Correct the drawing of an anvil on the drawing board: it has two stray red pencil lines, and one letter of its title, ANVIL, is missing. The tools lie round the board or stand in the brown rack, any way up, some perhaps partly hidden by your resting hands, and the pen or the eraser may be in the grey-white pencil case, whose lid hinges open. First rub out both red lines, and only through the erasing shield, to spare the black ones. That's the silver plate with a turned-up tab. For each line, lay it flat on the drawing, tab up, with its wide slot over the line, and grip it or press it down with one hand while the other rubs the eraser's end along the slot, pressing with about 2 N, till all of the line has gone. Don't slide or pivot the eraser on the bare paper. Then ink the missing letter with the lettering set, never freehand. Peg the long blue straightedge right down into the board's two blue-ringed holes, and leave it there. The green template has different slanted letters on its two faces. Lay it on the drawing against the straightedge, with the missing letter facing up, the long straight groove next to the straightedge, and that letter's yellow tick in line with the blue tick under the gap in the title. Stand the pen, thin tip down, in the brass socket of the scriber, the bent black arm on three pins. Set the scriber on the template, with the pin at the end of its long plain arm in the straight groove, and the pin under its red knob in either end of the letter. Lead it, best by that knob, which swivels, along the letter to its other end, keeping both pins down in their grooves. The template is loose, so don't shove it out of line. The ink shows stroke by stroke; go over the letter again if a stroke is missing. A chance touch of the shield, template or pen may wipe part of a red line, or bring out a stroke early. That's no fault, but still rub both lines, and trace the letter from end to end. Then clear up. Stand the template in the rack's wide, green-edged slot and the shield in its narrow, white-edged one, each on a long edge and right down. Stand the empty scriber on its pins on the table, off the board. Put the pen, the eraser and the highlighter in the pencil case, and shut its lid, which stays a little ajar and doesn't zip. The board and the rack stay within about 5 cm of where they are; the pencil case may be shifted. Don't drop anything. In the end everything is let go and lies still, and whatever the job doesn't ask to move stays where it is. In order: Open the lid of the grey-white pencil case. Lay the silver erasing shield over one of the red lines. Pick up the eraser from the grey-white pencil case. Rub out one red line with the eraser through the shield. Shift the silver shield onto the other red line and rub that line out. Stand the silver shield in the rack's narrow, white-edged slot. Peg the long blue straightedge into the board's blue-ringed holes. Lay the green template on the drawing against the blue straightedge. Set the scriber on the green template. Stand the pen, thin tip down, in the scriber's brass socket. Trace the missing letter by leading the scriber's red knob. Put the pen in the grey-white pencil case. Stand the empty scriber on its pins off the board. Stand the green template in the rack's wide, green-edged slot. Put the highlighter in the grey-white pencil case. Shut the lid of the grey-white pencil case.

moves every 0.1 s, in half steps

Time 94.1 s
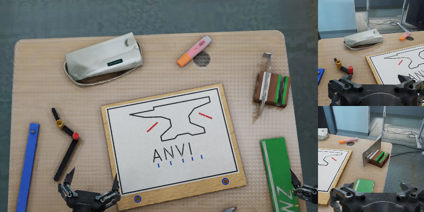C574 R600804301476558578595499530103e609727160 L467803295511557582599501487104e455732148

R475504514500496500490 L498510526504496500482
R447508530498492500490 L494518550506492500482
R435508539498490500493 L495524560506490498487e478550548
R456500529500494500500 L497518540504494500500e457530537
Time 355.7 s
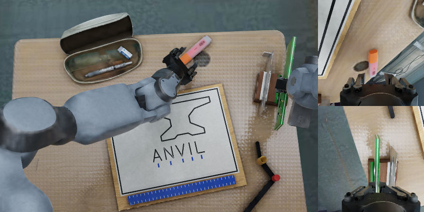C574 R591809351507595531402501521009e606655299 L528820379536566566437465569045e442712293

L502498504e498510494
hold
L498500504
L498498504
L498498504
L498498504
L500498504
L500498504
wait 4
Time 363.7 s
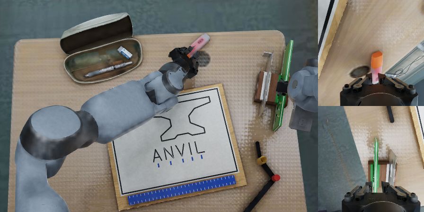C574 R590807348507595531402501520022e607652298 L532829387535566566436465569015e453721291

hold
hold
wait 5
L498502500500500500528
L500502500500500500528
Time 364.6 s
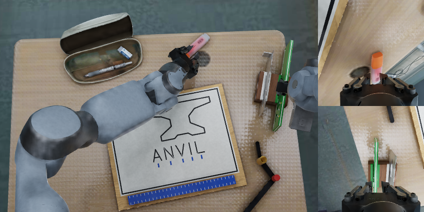C574 R590807348507595531402501520022e607652298 L532829387535566566436465569030e453721291

L500500500500500500519
L502496500500500498505
L504496500
L502496502
hold
L495478488
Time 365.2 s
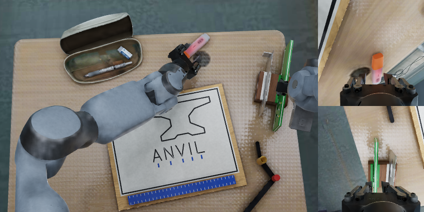C574 R590807348507595531402501520022e607652298 L532829387535566566436465569042e453721291

L486458475
L488444469
L497442466
L506464476
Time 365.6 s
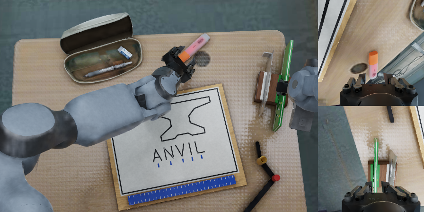C574 R590807348507595531402501520022e607652298 L527821381534567566436465568042e442716291

L509484491
L508492499
L504494502
L502494504
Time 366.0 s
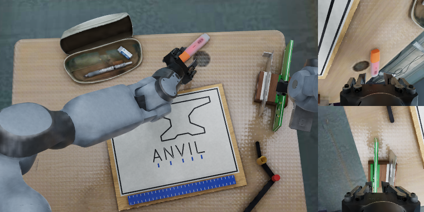C574 R590807348507595531402501520022e607652298 L528820380535566566436465569042e441715291

L502494504
L502494504
L502496504
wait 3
L503514514
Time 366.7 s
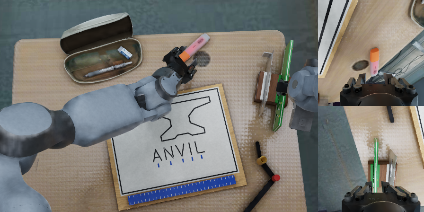C574 R591807348507595531402501520022e607652298 L528820381535566566436466569042e441715291

L506526527
L504528526500498502500
L498524522
L501522518
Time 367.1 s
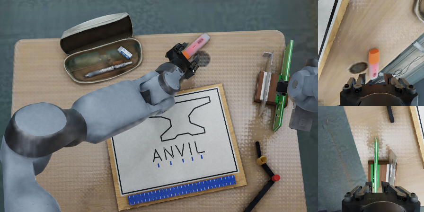C574 R591807348507595531402501520022e607652298 L530824385535566566436466568042e447718292

L499520514
L499516512
L499512508e509518493
L502510506e509520491
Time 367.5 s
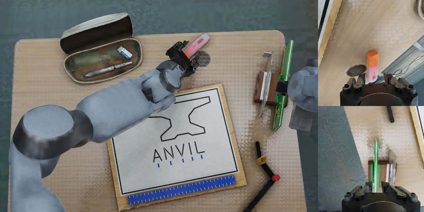C574 R591807348507595531402501520022e607652298 L530827388535566566436465568042e450721291

L504512506
L503514508
L504510506
L498506502500498500471
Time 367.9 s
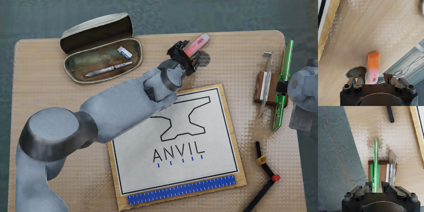C574 R591807348507595531402501520022e607652298 L531829389534566566436465568038e452723290

L500502500500498500471
L502502498500500500480
L502502498500500500495
hold
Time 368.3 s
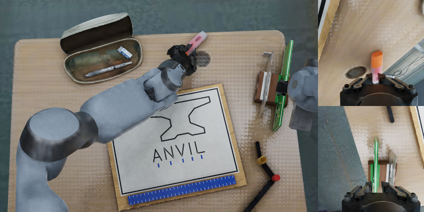C574 R591807348507595531402501520022e607652298 L531829389534566567435465568014e452723290

hold
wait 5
L500502498500500500528
L500502498500500500528
L500500500500500500520
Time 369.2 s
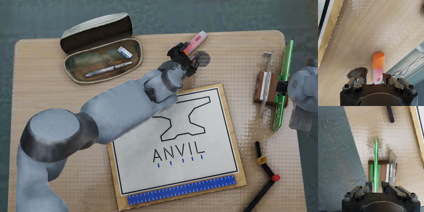C574 R591807348507595531402501520022e607652298 L531829388534566566435466568037e453723290

L500496504500500500505
L500496504
L500496502
L500496502
L493476489
L486456477
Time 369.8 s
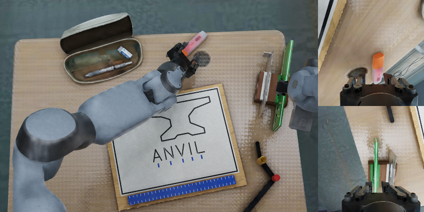C574 R591807348507595531402501520022e607652298 L529827387533567567435465567041e450722290

L486446469
L493444465
L502464476
L507484492
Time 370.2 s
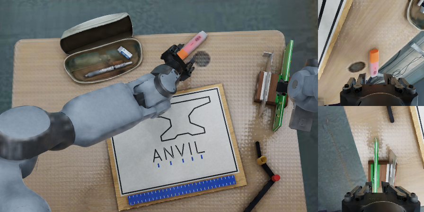C574 R591807348507595531402501520022e607652298 L527820382534567566435465568041e440717290

L506494498
L502496502
L502496502
L502496502
L502496502
L502496502
L502496502
L502496500
hold
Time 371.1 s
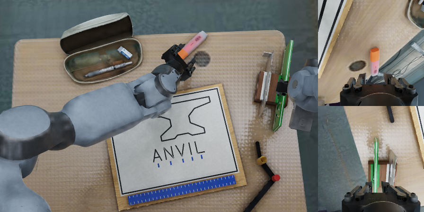C574 R591807348507595531402501520022e607652298 L527819382534567566435466568041e441717290

hold
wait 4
L501516516
L502528526500498500500
L498530526
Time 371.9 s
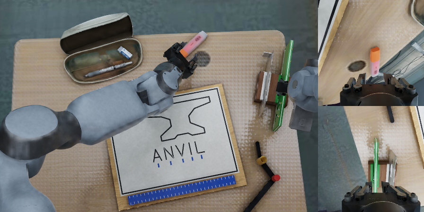C574 R591807348507595531402501520022e607652298 L528822385534566566435466568041e444719290

L496526522502496502500
L496522520
L501520514
L497516514
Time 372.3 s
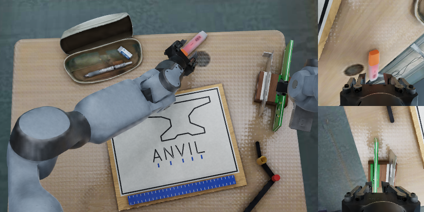C574 R591807348507595531402501520022e607652298 L529826388533566568434465566041e449721290

L497512510
L500514506
L502516506e511518491
L502516506e513520491
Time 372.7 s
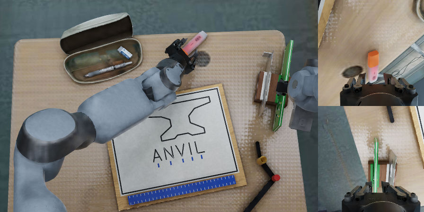C574 R591807348507595531402501520022e607652298 L529827390533566568434465566041e451723290

L500514504
L500508502500500500472
L500504500500500500472
L498502500500500500480
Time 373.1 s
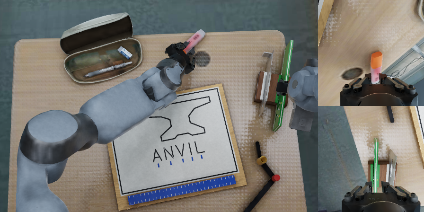C574 R591807348507595531402501520022e607652298 L529829391533566568434465566016e452724289

L500502500500500500494
hold
hold
hold
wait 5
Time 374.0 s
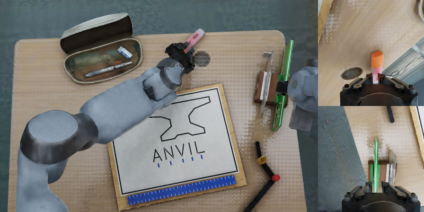C574 R591807348507595531402501520022e607652298 L529829391533566568434465566013e452724289

L500502498498500500529
L500502498498500500529
L498500500500500500520
L500498502500500500505
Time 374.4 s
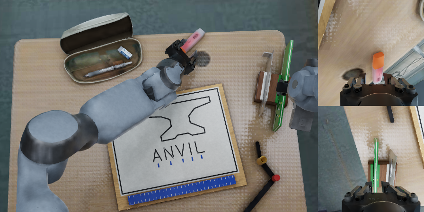C574 R591807348507595531402501520022e607652298 L529829390533567567434465567041e452724289

hold
L498498502
L500496502
L493476489
L486458475
L486444469
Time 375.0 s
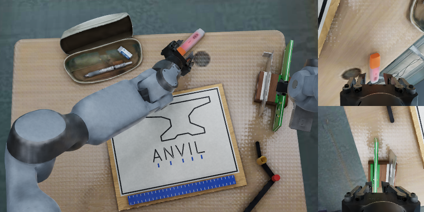C574 R591807348507595531402501520022e607652298 L526825387531567567434465566041e446722289

L495442463
L504462478
L509484493
L506494498
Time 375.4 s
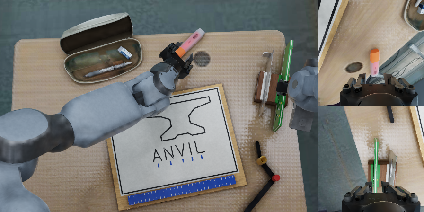C574 R591807348507595531402501520022e607652298 L525820384533567567434465567041e440719289

L502496500
L502496502
L502496502
L502496502
L502496502
L502496502
L502496502
L502496502
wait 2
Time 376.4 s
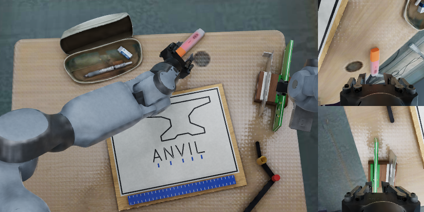C574 R591807348507595531402501520022e607652298 L525819384533567567434465567041e440719289

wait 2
L496502504493498491500
L494504506483496481500
L479506514480496478500
L475508516479496480500
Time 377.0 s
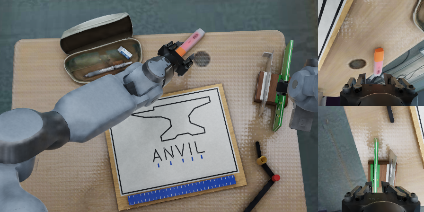C574 R591807348507595531402501520022e607652298 L526820384540569560430481569041e438719288

L481504515489496489500
L483504513489496489500
L487508507481496480500
L483506513487496487500
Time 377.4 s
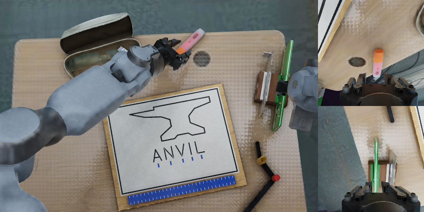C574 R591807348507595531402501520022e607652298 L525820385548570553428498569041e438719288

L483506509
L496506500
L500504498
L498504498
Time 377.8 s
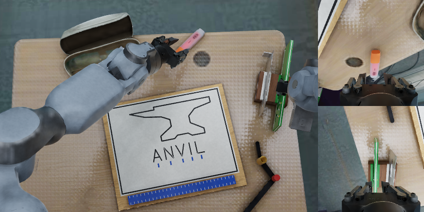C574 R591807348507595531402501520022e607652298 L523821387548570552427500568041e438719288

L498504498
L498504498
L498504498
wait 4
L507516511
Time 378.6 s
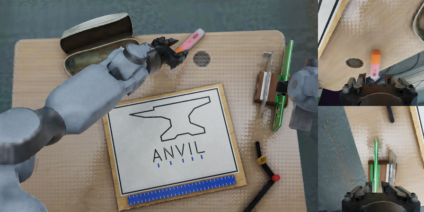C574 R591807348507595531402501520022e607652298 L523821386548571552427500568041e438719288

L513528519
L513530517500502502500
L503526516
L501522516
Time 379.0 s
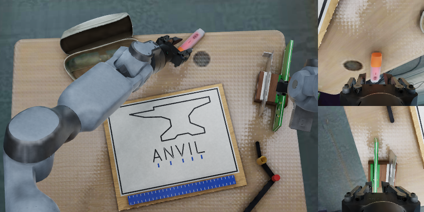C574 R591807348507595531402501520022e607652298 L526826389549571551428500569041e446722289

L503520512
L501516508
L500510506
L502510506
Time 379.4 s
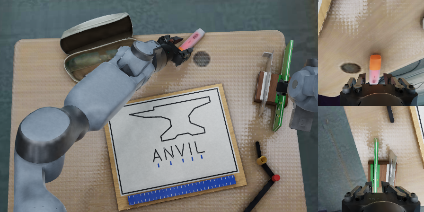C574 R591807348507595531402501520022e607652298 L527829391548571551427500569041e451724289

L506512506
L506512504
L502510504
L498506502502502500472
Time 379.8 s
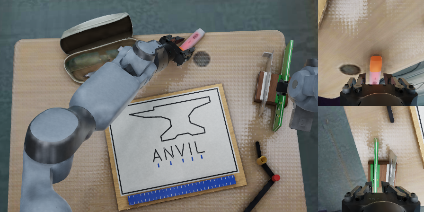C574 R591807348507595531402501520022e607652298 L528831392549571551428500569037e455725289

L500502502502502500472
L498502500500500500480
L498500500500500500489
L500500498500500500489
L500502498500500502489
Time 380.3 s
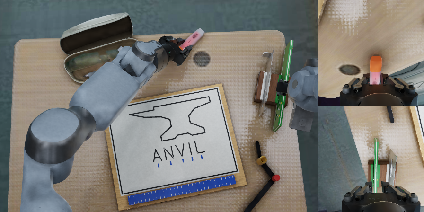C574 R591807348507595531402501520022e607652298 L528831392549570552428499569025e455725289

hold
hold
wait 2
L500480500
L500460500
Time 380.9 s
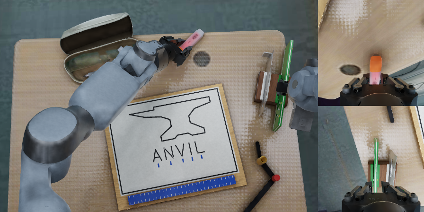C574 R591807348507595531402501520022e607652298 L527830392548572551428499569025e453724290

L502444502
L508442503
L510462501
L510482501
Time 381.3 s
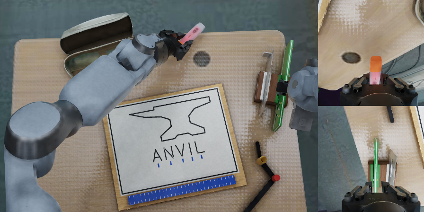C574 R591807348507595531402501520022e607652298 L527822392548571551428498569025e447719291

L504496500
hold
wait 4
L470496496502504500490
L441496489504508502490
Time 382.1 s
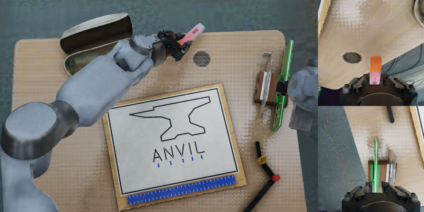C574 R591807348507595530402501520022e607652298 L527821392549570551429499570025e446719291

L421498488506508504490
L461496489504506502490
L465496485502508500490
L451492484504510500490
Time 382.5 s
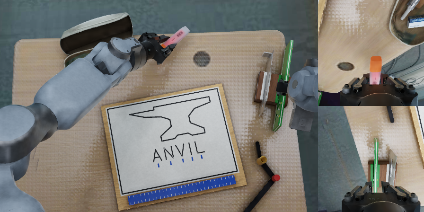C574 R591807348507595530402501520022e607652298 L516820389551570550433496574025e436717288

L421496488506508504490
L457498489504506504490
L465496487504508502490
L451494484504510502490
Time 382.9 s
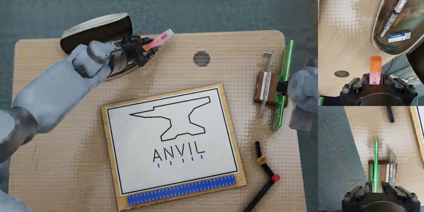C574 R591807348507595530402501520022e607652298 L502820387552569550437492577025e428714285

L421498486504508504490
L455498490504506502490
L461498489504506502490
L449496484504510502490
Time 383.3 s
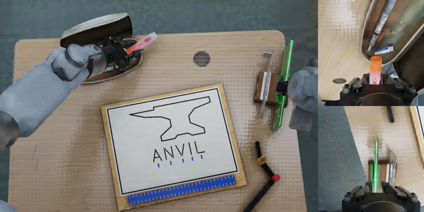C574 R591807348507595530402501520022e607652298 L490819384554569549442488580025e421711282

L425496486504508504490
L450498494504504504490
L454496492504506502490
L445496486504510502490
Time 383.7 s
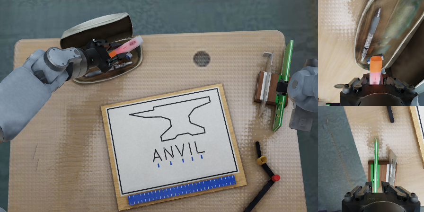C574 R591807348507595530402501520022e607652298 L479818382555568548446485583025e416709279

L423498490506506504490
L448498494504504504490
L464500493502504502490
L466496493504506502490
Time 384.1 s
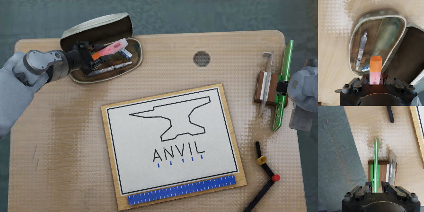C574 R591807348507595530402501520022e607652298 L471818380556568547449483585025e413708277

L456500495
L466500495502502502490
L478498496
L480500496500504502490
